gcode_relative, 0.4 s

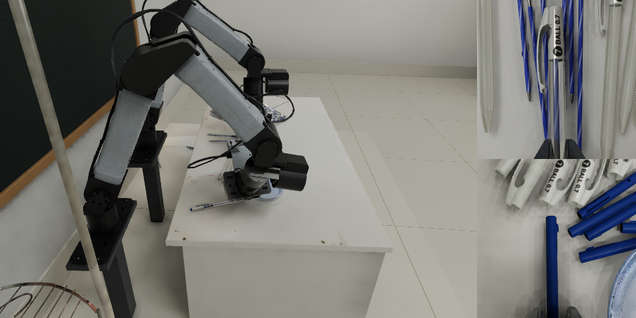R 292 -60 17, -20 62 -76, 95 31 0, 13. L 330 145 46, 2 -35 -94, -100 -8 1, 7. Camera 296 -754 519, -1 86 -50, 100 1 1

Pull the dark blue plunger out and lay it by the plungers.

T1 G91 G1 X-0.1 Y-1.0 Z23.5 A0.4 B0.3 C-1.2 S21.5
T2 G91 G1 X2.4 Y-9.5 Z7.9 A7.2 B0.7 C-0.3 S0.0
